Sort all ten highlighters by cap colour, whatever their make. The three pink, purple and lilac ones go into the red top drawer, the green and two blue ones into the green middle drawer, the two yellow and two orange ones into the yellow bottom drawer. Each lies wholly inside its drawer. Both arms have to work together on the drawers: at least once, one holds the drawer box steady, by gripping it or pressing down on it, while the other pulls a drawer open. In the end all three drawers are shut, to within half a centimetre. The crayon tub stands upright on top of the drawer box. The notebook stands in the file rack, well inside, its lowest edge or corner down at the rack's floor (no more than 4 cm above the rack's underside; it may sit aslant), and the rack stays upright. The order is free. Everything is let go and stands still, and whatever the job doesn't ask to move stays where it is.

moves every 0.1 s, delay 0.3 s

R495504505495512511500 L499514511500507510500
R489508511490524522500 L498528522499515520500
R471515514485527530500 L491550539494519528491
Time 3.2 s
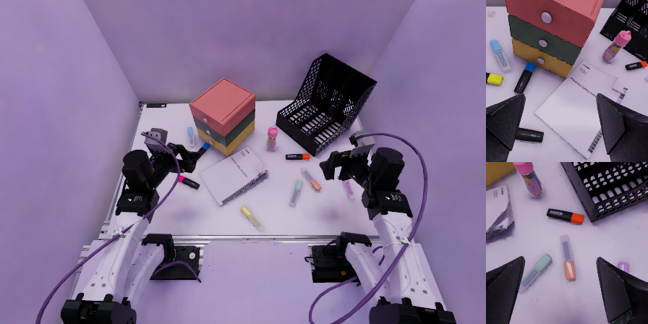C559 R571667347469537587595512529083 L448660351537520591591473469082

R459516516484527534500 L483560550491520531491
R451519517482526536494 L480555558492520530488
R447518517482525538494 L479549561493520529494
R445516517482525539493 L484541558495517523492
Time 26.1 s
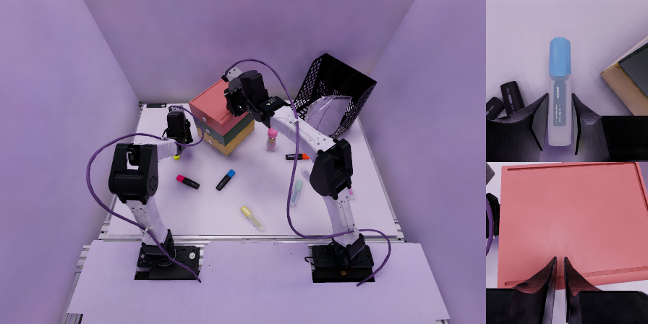C559 R479658403436539566572501569008 L422705408482557580598500522025

R503509498497500498500 L492524530504501500490
R503510498497500498500 L497532507501501499490
R503509498497500498500 L498530502500502499490
R503509498497500498500 L499519500500502499519
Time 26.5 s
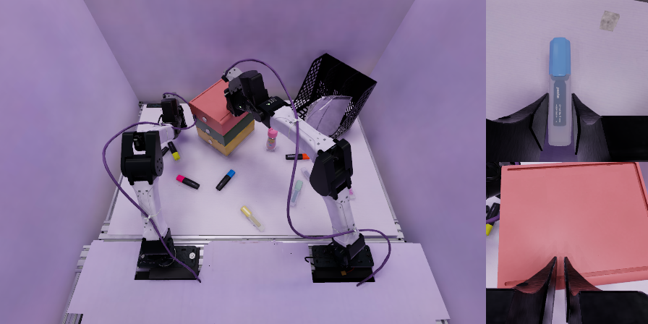C559 R479658403436539566572501569008 L415709426481554582597499523025

R503509498497500498500 L499511499500501499519
R503509498497500498500 L499499497499501499518
R503509498497500498500 L498487497
R503509498497500498500 L498487497
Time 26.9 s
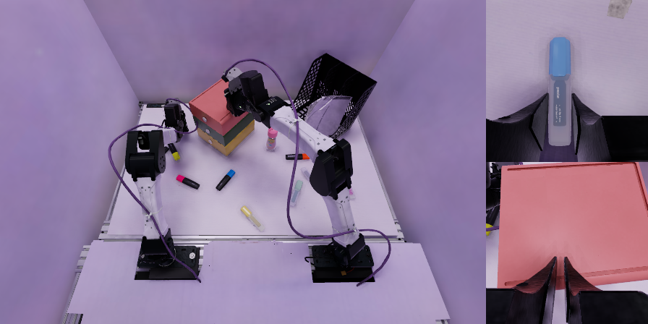C559 R479658403436539566572501569008 L415716427481555582597499523042

R503509498497500498500 L498488497
R503509499497500498500 L498488497
R503509498497500498500 L498488497
R503509498497500498500 L499488497
R503509498498500498500 L499488497
R503509498498500498500 L499488498
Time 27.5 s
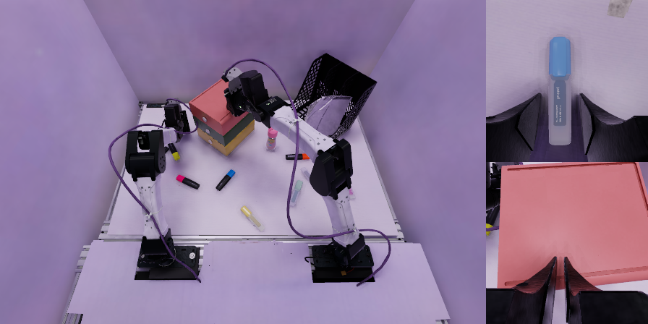C559 R479658403436540566572501569008 L415716427481555581597499523043

R503509498498500498500 L498489500
R503509498498500498500 L498488503
R503509498498500498500 L499489505504500500500
R503509499498500498500 L500491505504500501500
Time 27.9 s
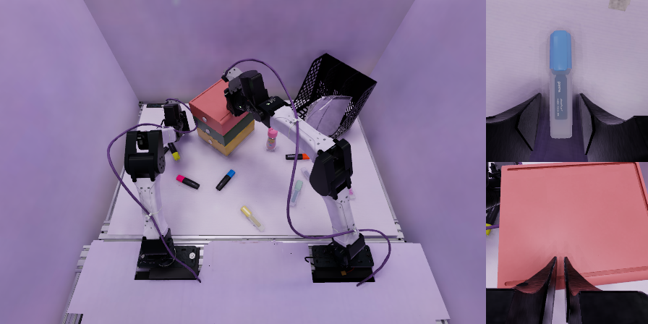C559 R479658403436540566572501569008 L415715425482558579597499523043

R503509498498500498500 L501495504503500501500
R503509498498500498500 L501496504
R503509498498500498500 L501497503
R503509498498500498500 L501497503
